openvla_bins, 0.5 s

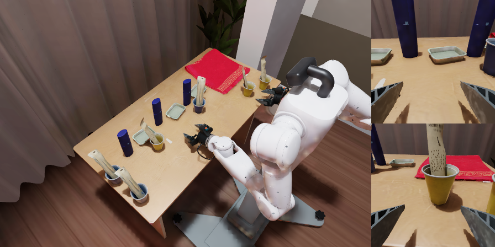R 448 -168 1447, -76 -22 62, 59 -63 50, 80. L 25 38 1295, -62 -34 71, 75 -53 41, 80. Camera 1082, 0 -62 -78

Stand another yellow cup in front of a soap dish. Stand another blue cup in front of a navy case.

165 109 142 129 140 142 255 85 203 66 127 72 60 255
